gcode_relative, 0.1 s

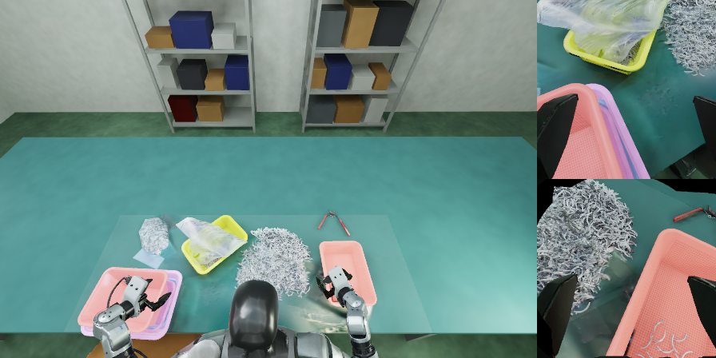R 249 -234 175, 78 33 -54, 45 -88 12, 82. L 150 350 255, 71 -38 -59, -46 -89 2, 82. Camera -75 -26 1082, 66 3 -75, 4 -100 0

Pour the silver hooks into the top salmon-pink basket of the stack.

T1 G91 G1 X4.9 Y4.6 Z-2.4 A-0.4 B-0.4 C-0.4 S81.8
